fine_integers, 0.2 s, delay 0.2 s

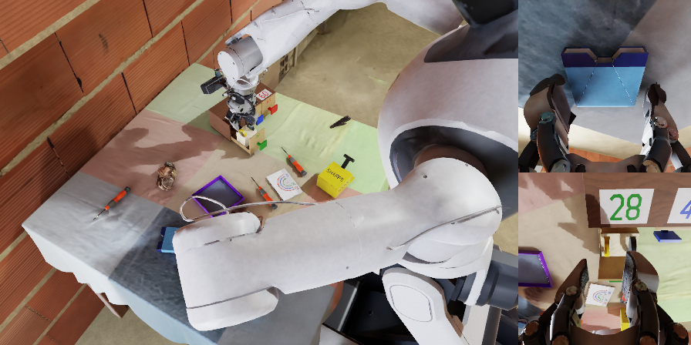R 515 -101 97, 7 -2 -100, -27 -96 0, 40. L 251 335 10, 1 0 -100, -82 -58 0, 81. Camera 69 600 969, 29 -52 -80, -87 -48 0
51487,-10110,9732,31036,-4230,1188,3967,25139,33464,985,27890,-14449,102,8112

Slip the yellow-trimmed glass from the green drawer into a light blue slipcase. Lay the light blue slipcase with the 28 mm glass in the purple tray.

51395,-10163,9542,31018,-4221,1146,4021,25136,33481,976,27891,-14441,116,8176
